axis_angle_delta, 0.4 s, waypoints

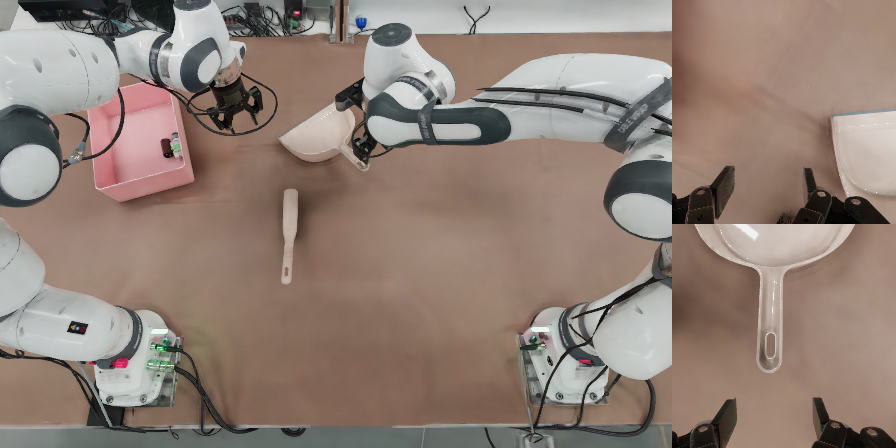R 431 -74 171, -8 0 -100, 65 -76 -5, 62. L 529 270 149, -11 -7 -99, 54 -84 0, 56. Camera -94 21 1044, 36 1 -93, 0 -100 -1

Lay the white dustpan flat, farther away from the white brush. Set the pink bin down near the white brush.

right position: 7.0 7.0 -1.8; rotation: -0.98 -0.18 -0.12 3.0; gripper: 6.2
left position: -1.6 13.1 1.3; rotation: -0.13 -0.44 -0.89 5.9; gripper: 5.6
